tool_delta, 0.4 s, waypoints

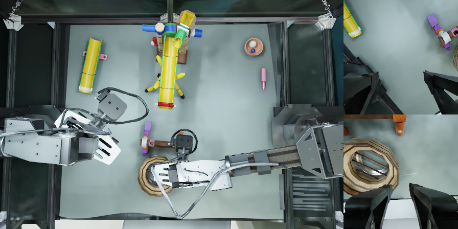R 26 738 -150, -2 97 -22, 100 0 -9, 25. L -194 606 -5, -6 99 12, 78 13 -61, 61. Camera 854, 0 100 7, 100 0 0

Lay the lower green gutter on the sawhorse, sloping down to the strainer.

R517611404506500460501 L625419578505448477501
